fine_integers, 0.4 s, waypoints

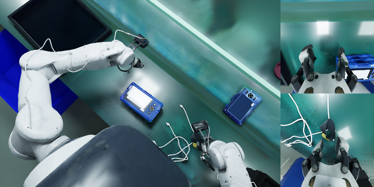R 376 -231 74, 11 14 -98, 86 -51 2, 41. L 471 304 101, 37 -1 -93, 0 -100 0, 77. Camera 182 16 1020, 18 16 -97, 67 -75 0
37575,-23147,7448,-26614,-15189,-2560,4106,47052,30414,10057,30794,-37,5941,7740

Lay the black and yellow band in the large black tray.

37586,-24215,6497,-26607,-15174,-2518,4156,47048,30512,10065,30791,-40,5947,7805
